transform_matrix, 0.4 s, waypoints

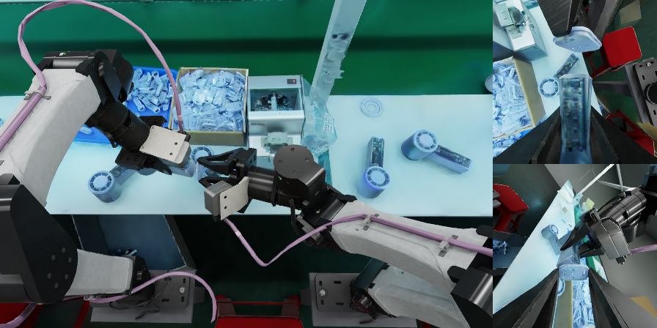R 202 87 187, 29 94 -18, 59 -2 81, 39. L 231 166 155, -13 -41 -90, -96 30 1, 30. Camera -5 -1 704, 39 2 -92, 2 -100 -2
right matrix: -0.756 0.588 0.286 0.202 0.337 -0.023 0.941 0.087 0.560 0.808 -0.181 0.187; gripper: 0.039
left matrix: -0.263 -0.955 -0.135 0.231 -0.864 0.295 -0.408 0.166 0.429 0.009 -0.903 0.155; gripper: 0.030

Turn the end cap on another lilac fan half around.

right matrix: -0.955 0.068 0.287 0.204 0.295 0.200 0.934 0.092 0.006 0.977 -0.211 0.174; gripper: 0.033
left matrix: -0.268 -0.953 -0.138 0.232 -0.865 0.301 -0.402 0.166 0.425 0.012 -0.905 0.155; gripper: 0.000
